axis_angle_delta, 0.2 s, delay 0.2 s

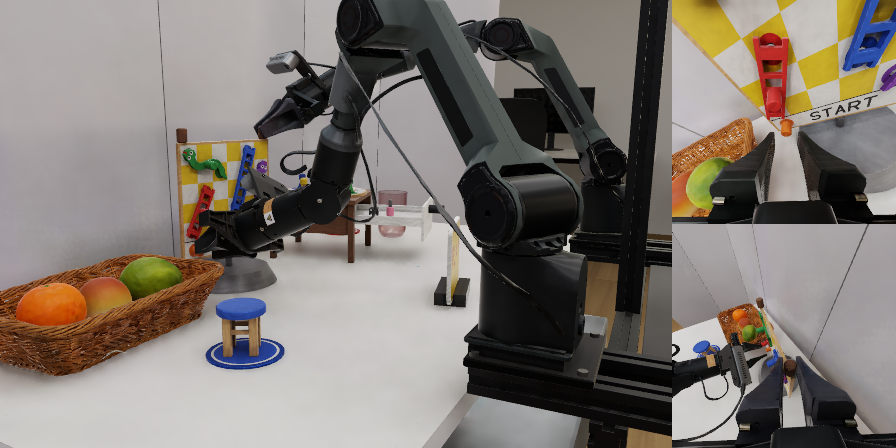R 511 -3 253, 46 75 -48, 86 -52 1, 16. L 504 156 75, 91 4 -42, -15 -90 -41, 29. Camera -123 877 282, 48 -86 -18, -87 -49 0

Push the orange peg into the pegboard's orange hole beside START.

right position: -0.3 0.1 0.0; rotation: -0.36 -0.06 0.93 1.2; gripper: 0.0
left position: -1.1 0.5 0.2; rotation: -0.28 -0.31 0.91 0.8; gripper: 3.0
